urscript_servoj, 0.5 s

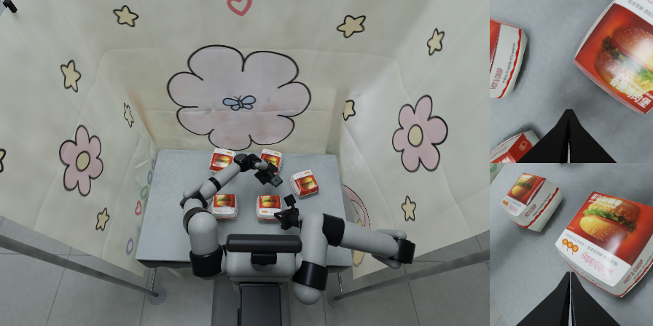R joints -10 88 -62 -138 59 2 -1, 267 -95 116, 40 69 -61, 55 -71 -44, 1. L joints -36 15 -49 -80 -28 -15 -78, 432 -81 109, -23 -38 -89, -60 78 -18, 0. Camera -169 44 1326, 51 1 -86, 2 -100 0
servoj([-0.1786, 1.5288, -1.0774, -2.4085, 1.0258, 0.0284, -0.0219]) # right
rq_move(253) # right
servoj([-0.6249, 0.2548, -0.8551, -1.3906, -0.4889, -0.2656, -1.3599]) # left
rq_move(255) # left

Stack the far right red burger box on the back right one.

servoj([-0.2819, 1.6023, -0.9676, -2.3116, 0.9504, 0.0915, -0.2723]) # right
rq_move(251) # right
servoj([-0.6198, 0.2851, -0.9331, -1.5611, -0.5438, 0.0947, -1.2622]) # left
rq_move(251) # left
